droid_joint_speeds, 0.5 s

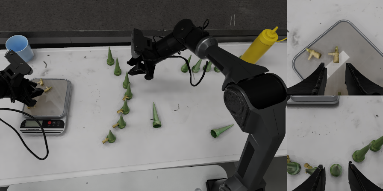R joints 15 119 -88 47 60 -94, 398 -40 124, 2 66 -75, 100 -3 0, 31. L joints 15 95 -49 -48 42 92, 348 270 84, 38 -40 -83, -73 -69 -1, 25. Camera 2 5 718, 44 -11 -89, -8 -99 9

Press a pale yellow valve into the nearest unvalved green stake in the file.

[0.02, 0.06, 0.06, 0.05, -0.09, -0.09, 0.69, -0.03, 0.05, 0.01, -0.06, -0.06, 0.05, 0.76]
